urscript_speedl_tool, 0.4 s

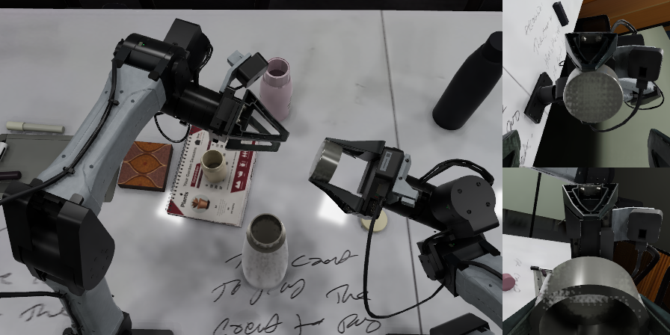R 98 598 282, -92 -16 35, 38 -26 89, 59. L 24 587 316, 92 21 -34, 9 -94 -32, 85. Camera 900, -1 91 42, 100 1 0

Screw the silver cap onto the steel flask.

speedl(in_tool([0.001, -0.001, -0.001, -0.01, -0.01, 0.00]), a=5) # right
rq_move(208) # right
speedl(in_tool([-0.001, 0.003, -0.001, -0.01, 0.01, 0.00]), a=5) # left
rq_move(32) # left
